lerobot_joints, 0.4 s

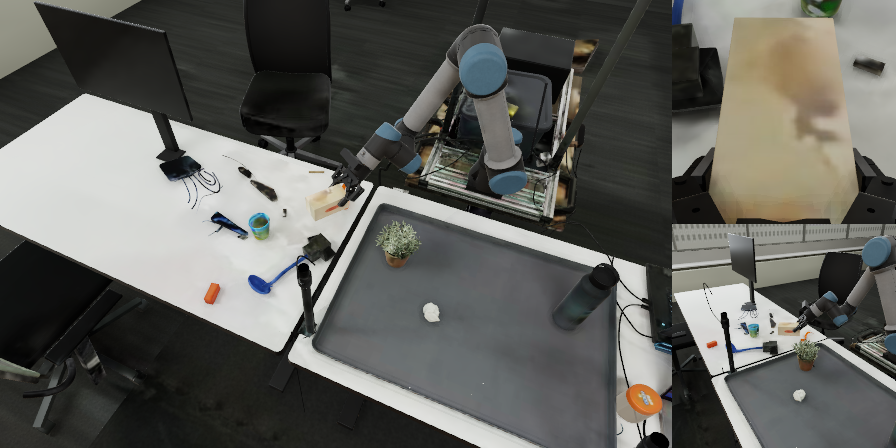R joints -252 -64 130 -194 -66 -27, 395 -470 93, 57 -42 -71, -60 -80 0, 65. Camera 1311 -62 1138, -59 -26 -77, -41 91 0
{"j1.pos": -252.5, "j2.pos": -64.2, "j3.pos": 129.7, "j4.pos": -194.4, "j5.pos": -65.7, "j6.pos": -27.2, "grip.pos": 77}

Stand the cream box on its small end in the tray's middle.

{"j1.pos": -252.5, "j2.pos": -64.6, "j3.pos": 129.6, "j4.pos": -194.0, "j5.pos": -65.7, "j6.pos": -27.2, "grip.pos": 30}
